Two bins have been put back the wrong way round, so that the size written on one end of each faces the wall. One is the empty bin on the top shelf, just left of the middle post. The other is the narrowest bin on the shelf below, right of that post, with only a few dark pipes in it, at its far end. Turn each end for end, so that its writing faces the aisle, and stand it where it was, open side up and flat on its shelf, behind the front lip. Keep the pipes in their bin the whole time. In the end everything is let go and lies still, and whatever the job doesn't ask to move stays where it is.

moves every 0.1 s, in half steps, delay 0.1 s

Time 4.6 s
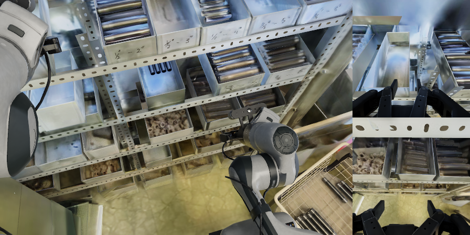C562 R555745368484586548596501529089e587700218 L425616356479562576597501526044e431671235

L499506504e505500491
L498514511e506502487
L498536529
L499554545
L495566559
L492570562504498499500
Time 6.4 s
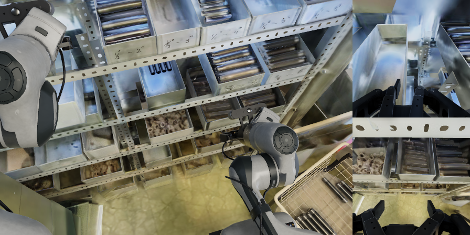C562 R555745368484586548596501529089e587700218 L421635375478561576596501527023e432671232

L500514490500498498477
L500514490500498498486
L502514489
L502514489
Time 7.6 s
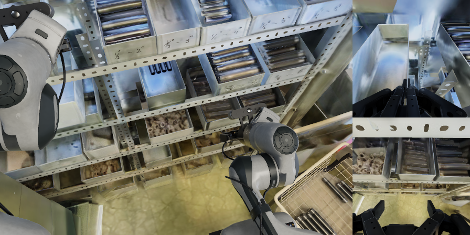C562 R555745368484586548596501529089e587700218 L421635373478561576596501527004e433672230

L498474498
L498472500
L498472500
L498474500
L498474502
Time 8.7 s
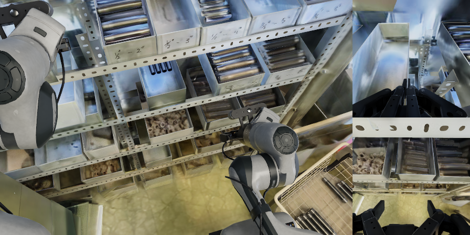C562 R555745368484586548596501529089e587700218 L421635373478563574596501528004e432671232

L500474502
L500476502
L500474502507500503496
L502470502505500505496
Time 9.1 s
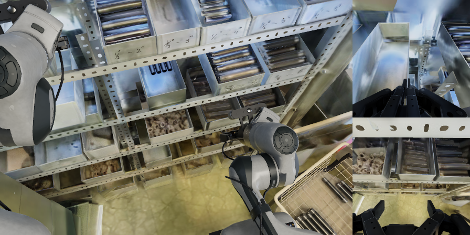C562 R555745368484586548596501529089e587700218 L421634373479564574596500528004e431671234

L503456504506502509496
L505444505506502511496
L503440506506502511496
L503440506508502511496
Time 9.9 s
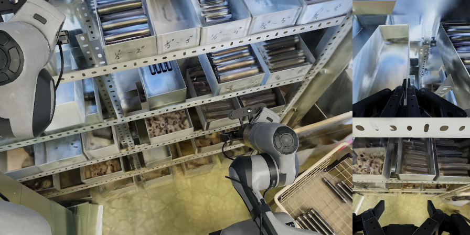C562 R555745368484586548596501529089e587700218 L422631374477565572596503528004e430671240

L500456498511502508496
L500456500511502508496
L500458500511502508496
L500458500511500508496
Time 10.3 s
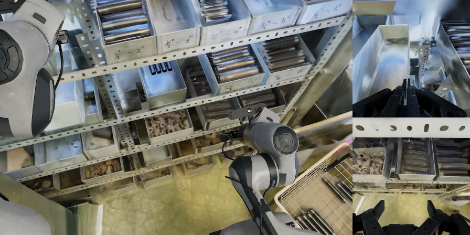C562 R555745368484586548596501529089e587700218 L422631374477566572596503528004e429671240

L500456500511500508496
L500456500511502508496
L500456498511502508496
L500456498511502508496
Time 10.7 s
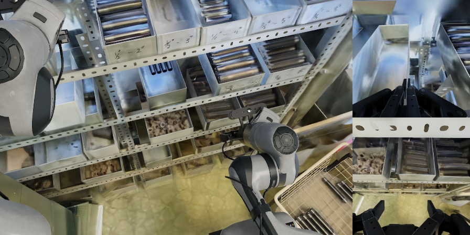C562 R555745368484586548596501529089e587700218 L422631374477566572596503528004e429671241

L500458498511502508496
L500458498511502508496
L500458498511502508496
L500500500500500500496
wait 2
L502494500
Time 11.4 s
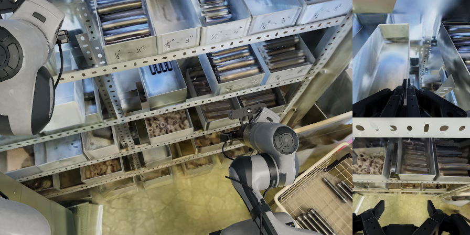C562 R555745368484586548596501529089e587700218 L421632375477567571596503528004e429671241

L504476497507502505496
L505460495511502506496
L505450495516504510496
L507442495518504511496
L505446495516504512496
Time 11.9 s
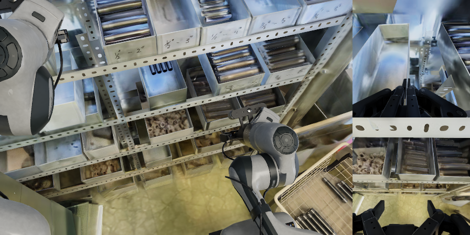C562 R555745368484586548596501529089e587700218 L421631374477566571596502528004e429671241

L506448497516504512496
L504450497516504512496
L504452497516504512496
L504454497514504510496
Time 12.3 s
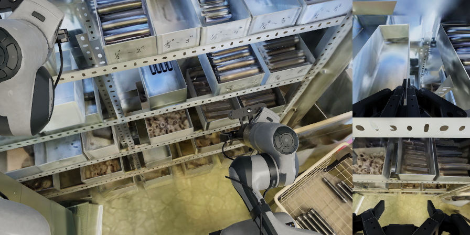C562 R555745368484586548596501529089e587700218 L422631374477566572596502528004e429671241

L503454495514502510496
L503454495514502510496
L501454496514502510496
L501454496514502510496
L501454496514502510496
L501454496514502510496
L501454496514502510496
L502460498514502510496
L502472500509504509496
L500488502505504505496
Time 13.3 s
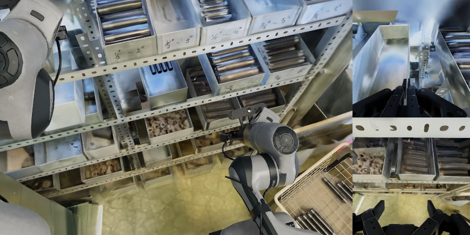C562 R555745368484586548596501529089e587700218 L422625373476561575596503528004e430671240

L499498504
L497502509
L497502509
L497502509
L497502509
L497502509
L497504509
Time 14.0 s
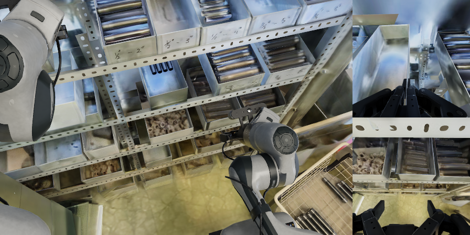C562 R555745368484586548596501529089e587700218 L423624373476560576596504528004e430671240

L497504507
L497506505
L496506503
L496504503
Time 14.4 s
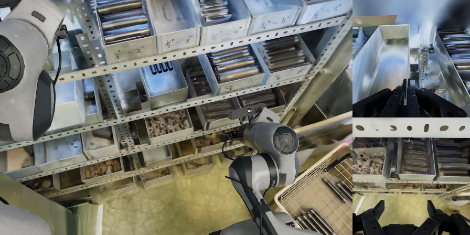C562 R555745368484586548596501529089e587700218 L422624374476560576596505527004e430671239

L496504503
L495504495
L496504486
L498504460502502500496
L500506435
L502508398502506498496
L504512370502508498496
L504516345501510496496
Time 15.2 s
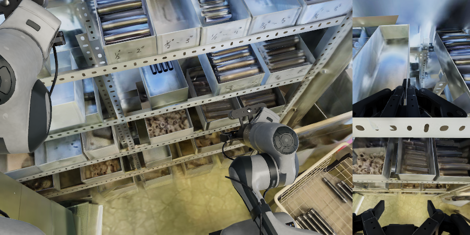C562 R555745368484586548596501529089e587700218 L422623364477559577597505524004e432672230

L506520331503510495496
L508526321501512496496
L513532314499516496496
L520536308497520494496
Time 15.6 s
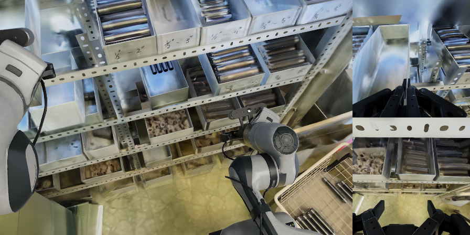C562 R555745368484586548596501529089e587700218 L423621341481556580598505520004e436677211

L528536309497524494496
R499492496498502500471 L541534313495526495496
R497486494498502500471 L554532317495530495496
R494464485494506499474 L576530328495532495496
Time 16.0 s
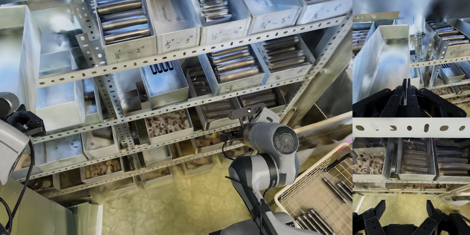C562 R555745368484586548596501529077e586700218 L427622312488556582599506510004e436685194

R490444475490510500483 L594528337495534495496
R484410462484516501492 L617538356495536495496
R478388453480518501500 L632548372495536495496
R473364446476522500500 L645576406495534495496
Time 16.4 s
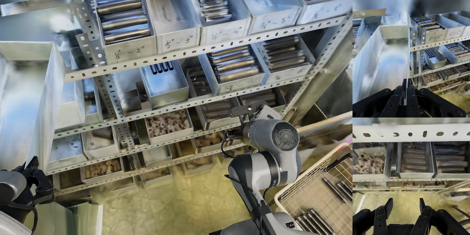C562 R554736363488589544597502524060e585700218 L441624289500556583600506496004e434694182

R471352442474526500500 L654600435495530495496
R466344441470528501500 L649630470493522495496
R467342443468530501500 L641646498495516493496
R467340446467530499500 L627654522497512492496
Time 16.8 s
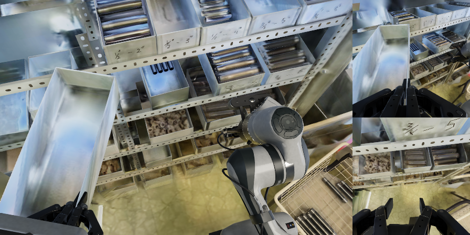C562 R550715353492593535599504512060e582695221 L464638280510558581598508482004e434703174

R470338448465530499500 L617656536498510490496
R468338448465530499500 L610658541500508490496
R466336449465530499500 L606656540500506488496
R457338448465530499500 L597644535500504488496
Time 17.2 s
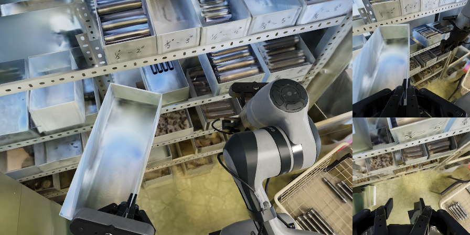C562 R547693343497597523600503498060e576686231 L482660287514559579597508477004e437713168

R448340443468528501500 L586630531502504488496
R427354439470526501500 L569604524502502489496
R410368431472524500500 L553584518502502489496
R387398427478520499500 L536558510502500488496e481526485
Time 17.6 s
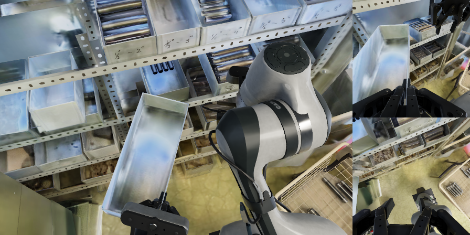C562 R538673332500600509599502486060e570678245 L495678292516560579596508474004e438720164

R373420425482518501500 L525538504502500488496e476516488
R369448430486514500500 L514520498500500488496
R374466431490510502500 L505510495500500488496
R394478442492508501500 L501502496500500490496
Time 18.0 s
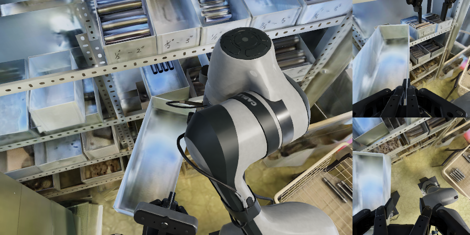C562 R519665321500600503598500480060e564674255 L498683292517559579596507474004e437721163

R411486449494508501500 L500500498500498490496
R437488463494506501500 L498500498501498492496
R457490474494506501500 L498500498501498492496
R477490485494506501500 L498500498501498492496e483500497
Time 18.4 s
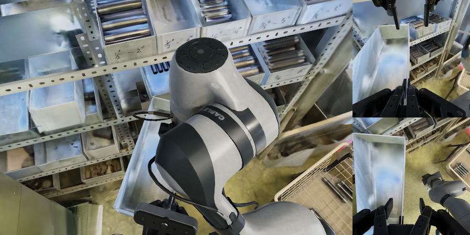C562 R507664314501600502598500479060e561673258 L499683293518559579596507473004e436721163

R489492492496506503500 L498500498501498492496e483500497
R495492493496504503500 L497500496499498492496
R497494492 L497500496499496492496
R497494492 L496500499499496492496
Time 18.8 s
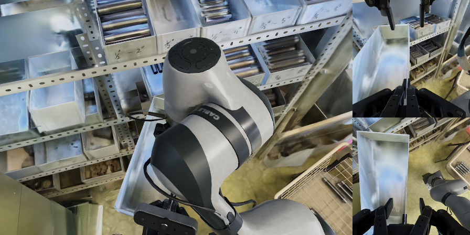C562 R506664314501600502598500478060e561673259 L499683292518559579596507472004e435721163

R497494492 L496498501499496492496
R497494492 L496498501499496492496
R497494492 L496498501499496492496
R497496492 L496498501499496492496
R497496492496504501500 L496498501499496492496
R499496492 L496498501499496492496
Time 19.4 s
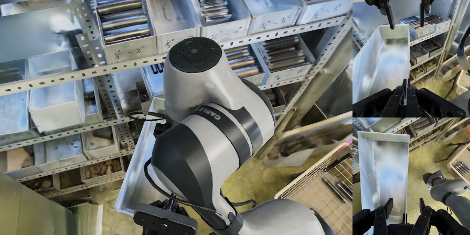C562 R506663314500600501598500478060e560673260 L499683292519558579596506473004e435721163

R499496494 L496498501499498494496
R497496494 L496500499
R497498494 L496500499
R497498494 L496498499
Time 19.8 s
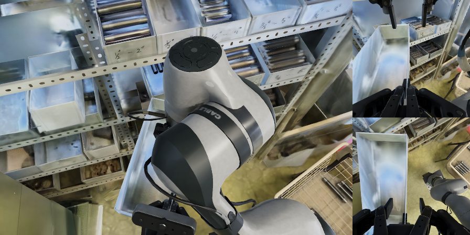C562 R506663314500600501598500478060e560673260 L499683292519558579597504474004e434721163

R499498494 L496498501
R499498494 L496496501
R499498494 L494496501
R499498494 L496496501
R499498494 L496496501
R499498494 L496496501
R497498496 L496496501
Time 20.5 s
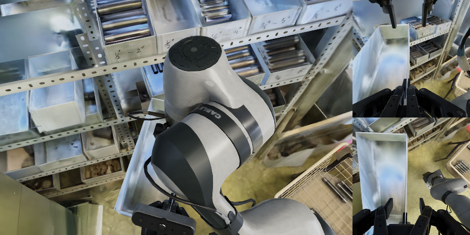C562 R506663313500600500597500477060e560673260 L499683292519558579597504474004e434721163

L496496501
L496498501
hold
hold
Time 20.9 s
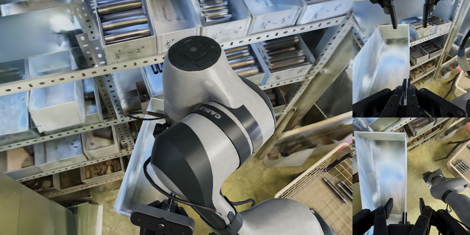C562 R506663313500600500597500477060e560673260 L498683292519558579597503474004e434721163

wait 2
R500508500
R502516500
R502538500
R504560501
R504584501
R509600503
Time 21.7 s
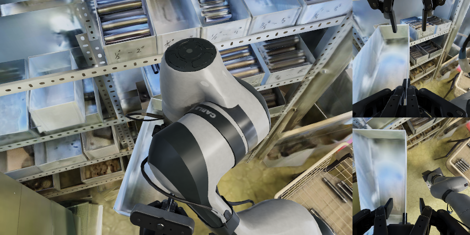C562 R505667313501600498597498475060e560674257 L498683292519558579597503474004e434721163

R512604500
R514604500505496503500
R516586499505496503500
R516570499505494505500
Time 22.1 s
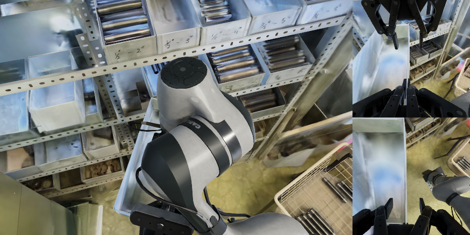C562 R504679313502600498597497474060e562676248 L498683292519558579597503474004e433721163

R514548502505494505460
R513532504505494505460
R511522504505494505460
R509518505505492505460
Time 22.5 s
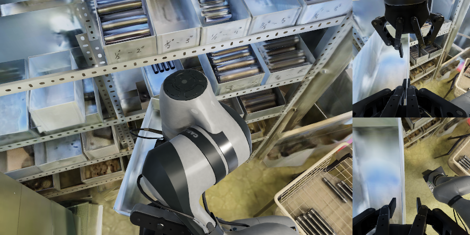C562 R505683313502600498596498473038e563678243 L498683292519558579597503474004e433721163

R509516507505492505462
R509514507505492503471
R509514507505492503480
R515514506504492501489
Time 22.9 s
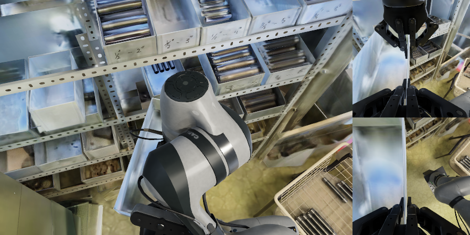C562 R504683313500600498597499474004e563679243 L499683292520558579596503473004e433721163

R517514505504494501500 L494500503
R517514505504494501500 L494500503
R517514505504494501500 L494500503
R517514505504494501496 L494500503
R517514505504494501496 L494500503
R517514505504494499496 L494500503
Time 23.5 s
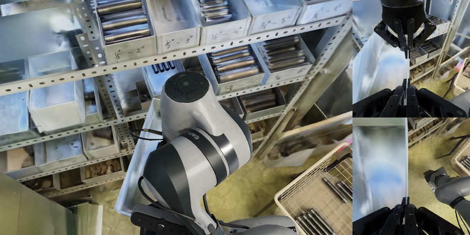C562 R504683313500600499597500475004e563679242 L499683292520558579596503473004e433721163

R517512503 L494500503
R517510503 L494498501
R517510503 L492496501
R515508504 L492496501
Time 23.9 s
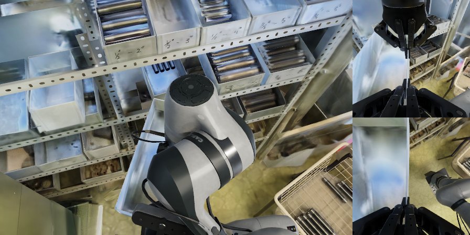C562 R504684313498600500597502476004e564679241 L499684292520559578596503473004e433720163

R515508504 L492496501
R515508504 L492496501
R515508504 L492496501
R515508504 L492496501
R514508502 L492494501
R516508501 L492494501
R516506501 L494494501
R516506501 L494494501
R516506501 L494494501
R516506501 L494494501
R516506501 L494494499502498500540
R516506501 L494494499502498500540
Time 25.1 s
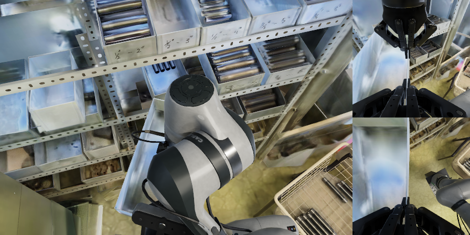C562 R504684313498600500597502476004e564680241 L499683292520558579596503473006e433721163

R516506501 L494498499500498500540
R510496500 L499514496496500501540
R504486499 L502518489494500503536
R498482498 L505518483492502503527
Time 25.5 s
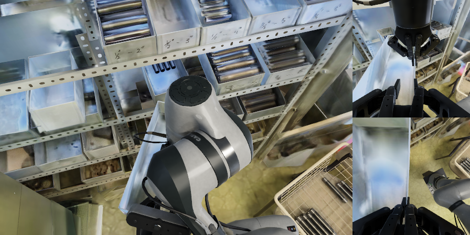C562 R507687313501600498597498477004e565680240 L497678293518555582597503476041e434721163

R494480501 L507506465490504504518e478490499
R492480501 L506498450488504502510e472488500
R490478502 L505492428486506502500
R488478502 L505490414482506501500
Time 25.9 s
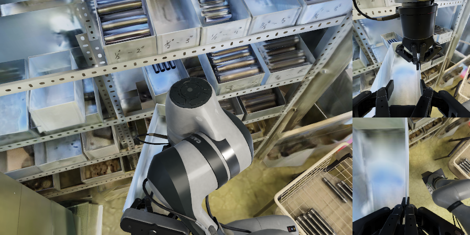C562 R508688313502600499597498477004e565680239 L494671290517552584597505477060e434721163

R489476506503494506496 L506492408482506501500
R489476510503488506496 L508498408482506501500
R491476522503468506496 L512512423480506501500
R489476532503452506496 L515524439480506501500
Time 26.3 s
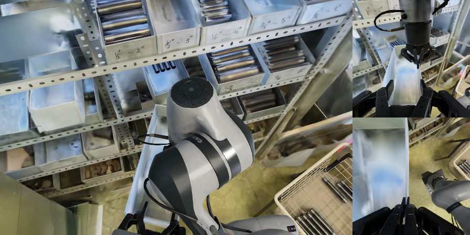C562 R508688313502600498599498483004e566680240 L492663279517551584597505477060e433721163

R482476550503428506496 L518538459480506501500
R474478565503410506496 L520546473480506501500
R460478577501390506496 L521550480480506499500
R448476581501378506496 L522552482480504499500
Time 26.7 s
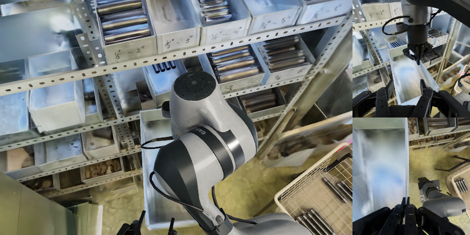C562 R510688319503600499597497525004e569678245 L491661276517551584597506477060e432721163

R432472580501370508496 L522552482480506499500
R421466573501368508496 L522552482480506501500e464482504
R408462561501366508496 L522552482480506501500e464480504
R403460552501366508496 L523552482480506501500
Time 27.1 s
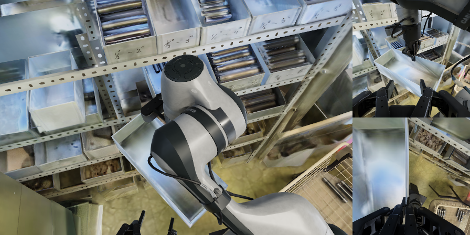C562 R504690329503600499560499580004e572674256 L491661277517551585597505478060e432721163

R397460539501366508496 L526554484480508501500
R393462529499368508496 L528554483480508501500
R393462513499368508496 L528554485480508499500
R393464503499368508496 L526554486480508499500
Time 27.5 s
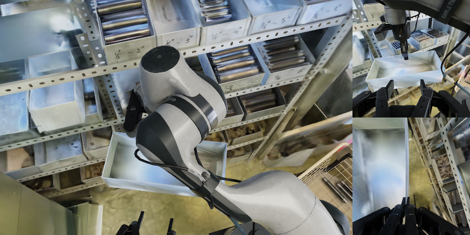C562 R493690332503600499495502600004e570671266 L491661276517551585597506478060e431721163

R397464488501366508496 L526554486480508499500
R401464475501366508496 L526554486480508501500
R411464465501374508496 L526554486480508501500
R421466460501380508496 L526554486480508501500
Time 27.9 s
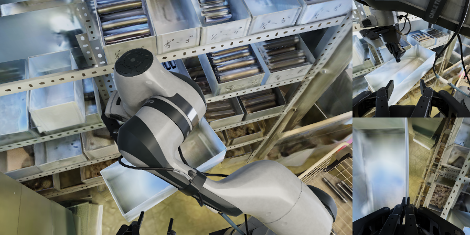C562 R482689328504600499432503574004e567671271 L491661276516551585597505478060e431721163

R435466462501398508496 L528554485480508501500
R446468466501414508496 L528554485480508501500
R457470474501438508496 L526548488482508501500
R463470484501456508496 L525542490484506501500
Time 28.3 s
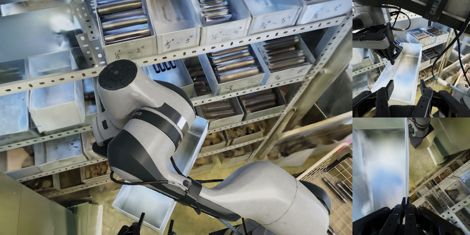C562 R478689322503600499406503534004e566671273 L491662276517553583597505477060e431720163

R468472491501476508496 L525540490484506501500
R471472496501488508496 L523540490486506500500
R471472498501496508496 L523538490486506500500
R472472500501498508496 L525538490486506500500
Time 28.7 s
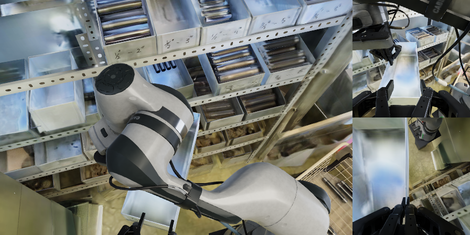C562 R477689321503600499403503523004e566671273 L491662276517553583597505477060e430720163

R472472500501500508496 L525538490486506500500
R471472498501500508496 L525538490486506500500
R471472498501502508496 L525538490486506500500
R471472498501502508496 L525538490486506500500
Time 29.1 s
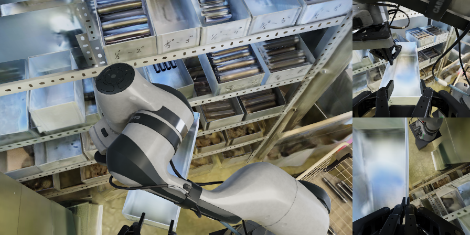C562 R477689321503600499403503523004e566671273 L491663275517554582597505477060e430720163

R471472498501502508496 L521532491488506500500
R471472498501502508496 L515522494492504499500
R471472498501502508496 L508512497
R473474498501502506496 L504508499
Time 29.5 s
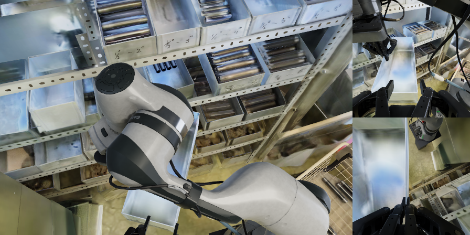C562 R477688321503600500403503522004e566671273 L494667274519558579597504475060e428718163

R477478498 L502506500
R483484497 L502504500
R489488496 L502504498
R493490495 L502504498
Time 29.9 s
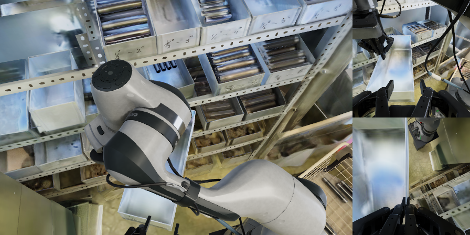C562 R474686322501600500402501522004e564671274 L494667275519558579597504474060e427718163

R497490494 L502504498
R499494494 L502504498
R503496493 L502504498
R503500493 L502504500
